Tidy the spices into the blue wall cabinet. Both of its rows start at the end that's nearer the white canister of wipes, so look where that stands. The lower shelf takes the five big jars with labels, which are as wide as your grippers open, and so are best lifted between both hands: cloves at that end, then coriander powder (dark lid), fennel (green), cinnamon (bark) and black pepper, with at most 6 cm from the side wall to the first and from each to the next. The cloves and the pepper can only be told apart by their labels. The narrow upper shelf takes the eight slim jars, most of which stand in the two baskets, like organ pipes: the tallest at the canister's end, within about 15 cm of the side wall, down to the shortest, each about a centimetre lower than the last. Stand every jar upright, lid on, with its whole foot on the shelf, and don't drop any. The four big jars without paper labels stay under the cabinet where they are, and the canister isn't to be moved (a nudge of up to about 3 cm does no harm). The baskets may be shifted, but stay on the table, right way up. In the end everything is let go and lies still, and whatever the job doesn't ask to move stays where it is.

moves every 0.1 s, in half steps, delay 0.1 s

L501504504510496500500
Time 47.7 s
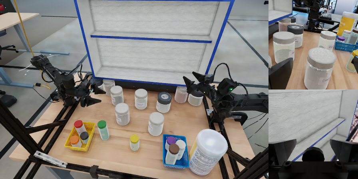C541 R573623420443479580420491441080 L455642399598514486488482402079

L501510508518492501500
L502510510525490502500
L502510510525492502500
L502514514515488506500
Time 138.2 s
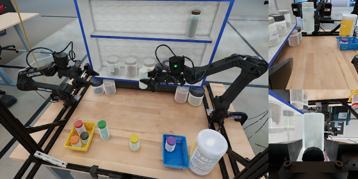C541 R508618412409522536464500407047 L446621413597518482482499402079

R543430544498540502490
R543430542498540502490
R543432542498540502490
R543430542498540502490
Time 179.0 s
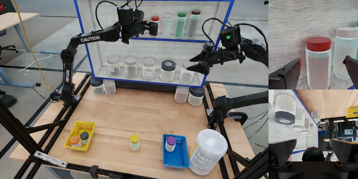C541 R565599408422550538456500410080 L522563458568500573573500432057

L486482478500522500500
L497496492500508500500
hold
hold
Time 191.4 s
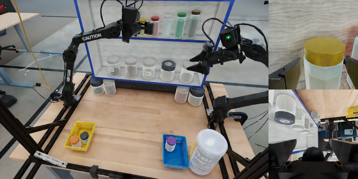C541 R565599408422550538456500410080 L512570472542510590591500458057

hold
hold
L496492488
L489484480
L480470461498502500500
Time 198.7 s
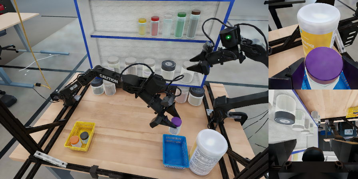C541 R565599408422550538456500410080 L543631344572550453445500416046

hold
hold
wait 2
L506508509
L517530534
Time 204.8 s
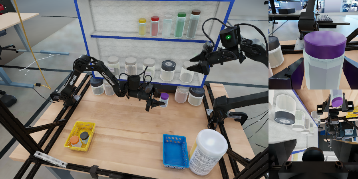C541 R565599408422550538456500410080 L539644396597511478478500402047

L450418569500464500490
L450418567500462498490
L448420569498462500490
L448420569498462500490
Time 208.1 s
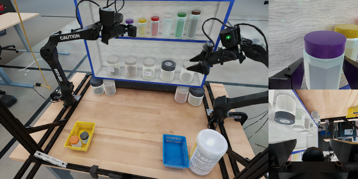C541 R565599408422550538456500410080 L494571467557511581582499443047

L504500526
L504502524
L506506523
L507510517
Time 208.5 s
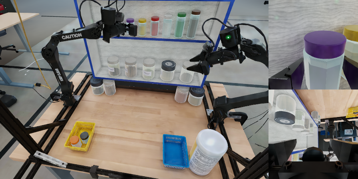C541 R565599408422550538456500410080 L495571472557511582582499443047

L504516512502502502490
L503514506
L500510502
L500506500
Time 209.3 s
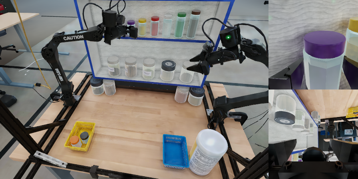C541 R565599408422550538456500410080 L496575474558510581581500442052

L498500500
hold
hold
L492492489
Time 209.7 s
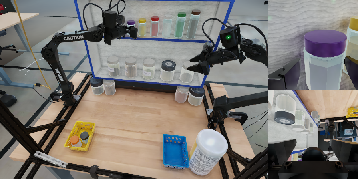C541 R565599408422550538456500410080 L496575474558510581581500442057

L487482480
L474472466
L465464457
L457454444498500500500
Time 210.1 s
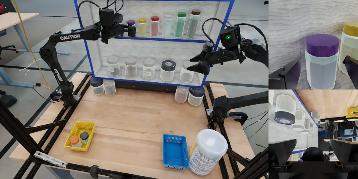C541 R565599408422550538456500410080 L493571469558510581581501442057

L452448439
L470468462
L488490490
hold
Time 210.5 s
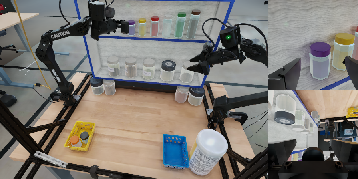C541 R565599408422550538456500410080 L485563460558511581582500442057

hold
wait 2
L505504495500502502500
L514512486504508510500
L525526468507518521500
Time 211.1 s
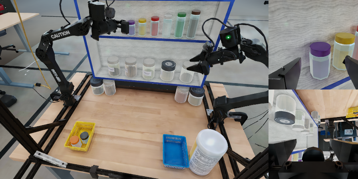C541 R565599408422550538456500410080 L486564460558511581581501441057

L538542447511526533500
L546556430515536542500
L547570414520544548500
L546584396525552555500
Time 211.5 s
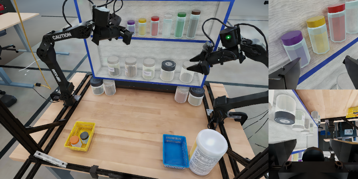C541 R565599408422550538456500410080 L494572448570520569565523427057

L540596382529560558500
L528604366532568562500
L514612356534576563500
L494624345536582563500
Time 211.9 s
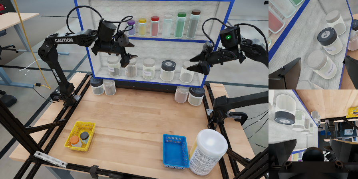C541 R565599408422550538456500410080 L501592424581542540512555418057

L472624345536586561500
L448624346536590559500
L426622354535594557500
L406618363533596554500
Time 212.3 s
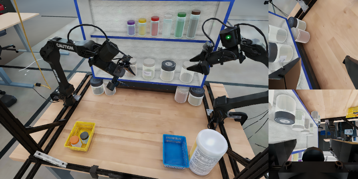C541 R565599408422550538456500410080 L493616393571570505443562447057

L389608376528596550500
L376598392524594547500
L368586409519590544500
L365574426517586542500
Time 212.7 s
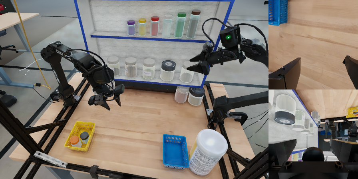C541 R565599408422550538456500410080 L471637369538591483408539508057

L365562440512580539500
L372550455508572535500
L382538468505566534500
L396530480503556530500
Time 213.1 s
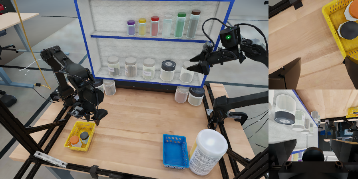C541 R565599408422550538456500410080 L445648358501598479419513558057

L409522486502546526500
L430514491499536520500
L449508496500526514500
L471504498499514508500
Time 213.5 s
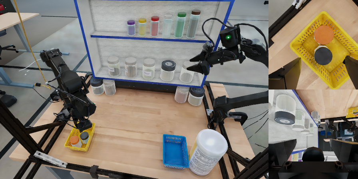C541 R565599408422550538456500410080 L428652355478596482439501579057

L488502500501506504500
hold
hold
hold
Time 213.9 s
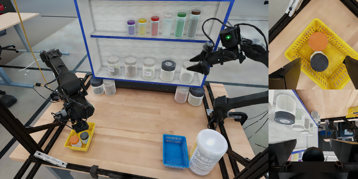C541 R565599408422550538456500410080 L425652355475595483443499582057

hold
L498510498
L497522494498500498500
L495528493
L495528493
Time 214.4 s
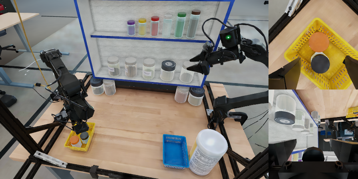C541 R565599408422550538456500410080 L425655354475595483443500582057

L493526495
L493526493
L493528493
L495528493
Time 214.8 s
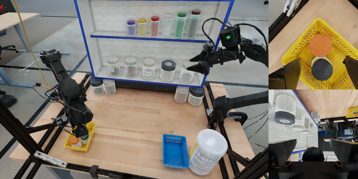C541 R565599408422550538456500410080 L424660353475595482443501582057

L493528493
L493526495
L493528495
L493526495
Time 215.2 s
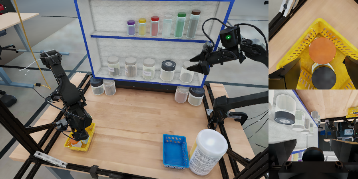C541 R565599408422550538456500410080 L423665352476595482443501582057

L491528495
L493528495
L493526495
L493522495
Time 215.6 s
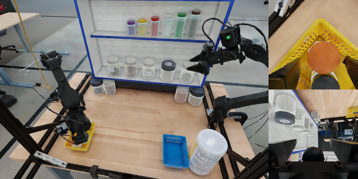C541 R565599408422550538456500410080 L421671351476595482443501582057

L495516497
L496512499
L496510499
L496508499
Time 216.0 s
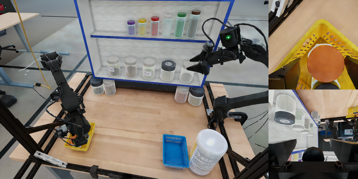C541 R565599408422550538456500410080 L420674350476595482443501582057

L498506498500500500470
L498504500500500500470
L500500502500500500480
L500500502500500500484
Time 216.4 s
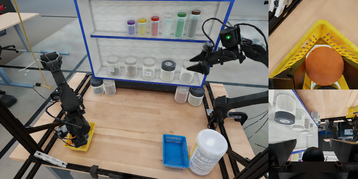C541 R565599408422550538456500410080 L420674350476595482443501582044

L500500500500500500484
L500502500500500500484
L500486500
L500470502
L498448500
L500432500
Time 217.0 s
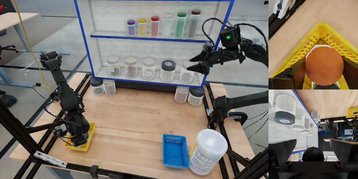C541 R565599408422550538456500410080 L420671350476595482443501582044

L500418500
L500410500
L498410502
L498410502
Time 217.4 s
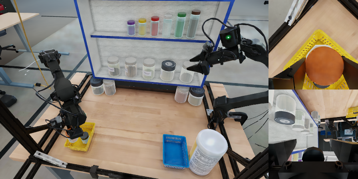C541 R565599408422550538456500410080 L420655350475595482443501582044

L498446500
L500480500
hold
hold
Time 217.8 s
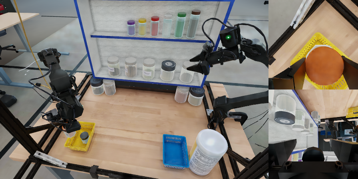C541 R565599408422550538456500410080 L420646350476595482443501582044

hold
L508500497500496500490
L528504483502486500490
L554508469502470500490
L583512459502456498490
L606518453502444498490
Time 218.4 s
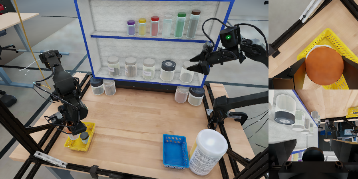C541 R565599408422550538456500410080 L427647346479596480432500574044

L624524452502436498490
L639534456502428500490
L648540465500426500490
L652544474496424501490
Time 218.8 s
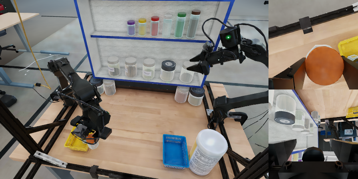C541 R565599408422550538456500410080 L452654338491596475407500536044

L649548485496426501490
L641550494494432501490
L624548505494438501490
L603540510494448501490
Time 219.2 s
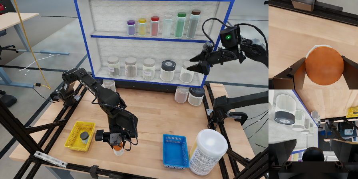C541 R565599408422550538456500410080 L481664336504596472401500487044

L577530510496460501490
L545518505496476501490
L519508503498492500490
hold
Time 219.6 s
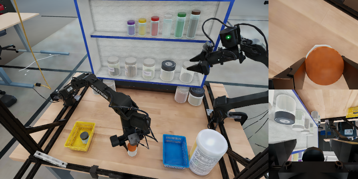C541 R565599408422550538456500410080 L494670338511595472407500463044

L500496498
hold
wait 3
L500508500
L502516502
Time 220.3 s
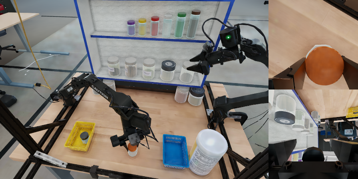C541 R565599408422550538456500410080 L495670338511595471407500464044

L500520500
L500518500
L500512500
L500510500
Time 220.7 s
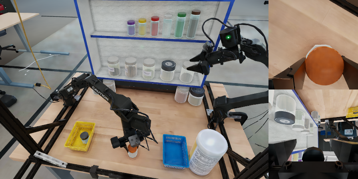C541 R565599408422550538456500410080 L494674338511595471407500464044

L500510502
L500508502
L500506502502498500515
L498504500502500500515
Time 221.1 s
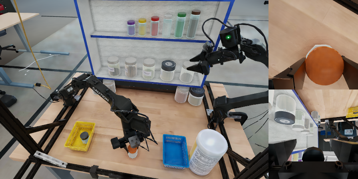C541 R565599408422550538456500410080 L494675338511595471407500464044

L500504502500500500513
hold
hold
hold
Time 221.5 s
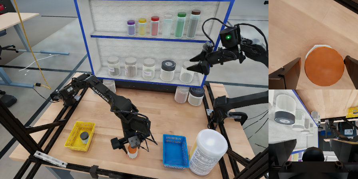C541 R565599408422550538456500410080 L494675338511595471407500464057

hold
L500500498487500496500
L502502500474500490500
L502502498466500487500
L501500496463502486500
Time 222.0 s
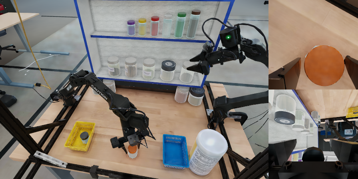C541 R565599408422550538456500410080 L494676338515591461407500464057

L500500498466502487500
L500500498466500487500
L500500498466500487500
L499498496464502487500
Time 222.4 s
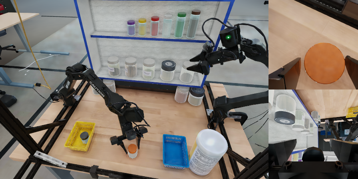C541 R565599408422550538456500410080 L495676337523577440407500464057

L499498496464502487500
L500498498466500487500
L500498498465500485500
L498498498465502485500
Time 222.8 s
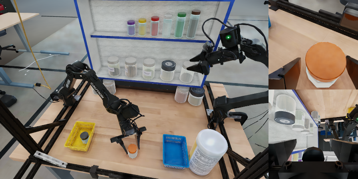C541 R565599408422550538456500410080 L495675337530557424407500463057

L498500498466502487500
L500498500466502487500
L498500500466502487500
L498500500464502487500
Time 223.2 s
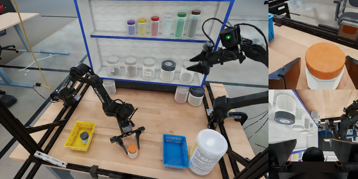C541 R565599408422550538456500410080 L495675336534534412407500464057

L498500498479500493469
L498500500494500499469
L498502500502500500479
L498504500500500502484
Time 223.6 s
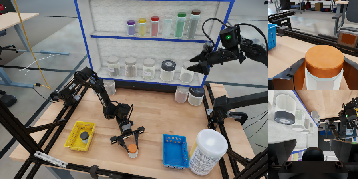C541 R565599408422550538456500410080 L495674336535521409407500464044

L498506502500500502484
L498506500500500502484
L498486500
L498462500
L497430507500498500490
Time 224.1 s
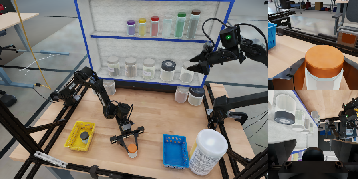C541 R565599408422550538456500410080 L495673336535522409407499464044

L498406512498494498490
L490416540498480498490
L483426561498466498490
L479440574500460500490
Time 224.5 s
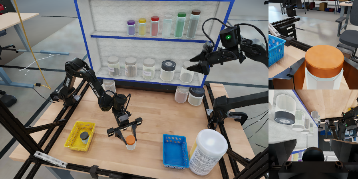C541 R565599408422550538456500410080 L493658341543522412410499456044

L479440572498460500490
L479440572498462498490
L481442574498462498490
L482442576498460500490
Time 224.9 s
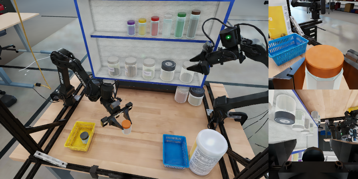C541 R565599408422550538456500410080 L489647356565522427425499433044

L484440575498460500490
L484442575498460500490
L484440575500462498490
L484440575498462498490
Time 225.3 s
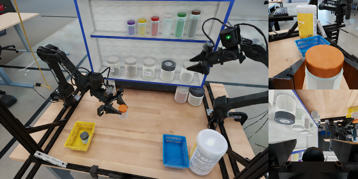C541 R565599408422550538456500410080 L485636371582522448446500416044

L485440575498462498490
L486442577498460500490
L488440579498460500490
L488436577498462498490
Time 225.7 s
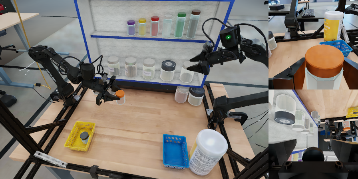C541 R565599408422550538456500410080 L482625386593522472471500404044

L490438577498462498490
L490436577498462498490
L490438578498460498490
L490440578498460498490
